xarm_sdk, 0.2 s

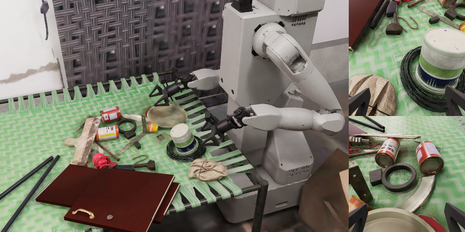R 437 -252 128, 93 -1 -38, -1 -100 2, 89. L 338 190 170, 70 -36 -61, -37 -92 12, 89. Camera 980 1557 1314, -28 -77 -56, -94 34 0
right.set_servo_cartesian([436.8, -252.4, 128.1, 177.7, -68.0, 1.7])
right.set_gripper_position(844)
left.set_servo_cartesian([338.3, 190.3, 170.2, 168.7, -51.3, -13.0])
left.set_gripper_position(839)

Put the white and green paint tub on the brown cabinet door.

left.set_servo_cartesian([330.8, 172.8, 171.8, 169.2, -50.4, -15.2])
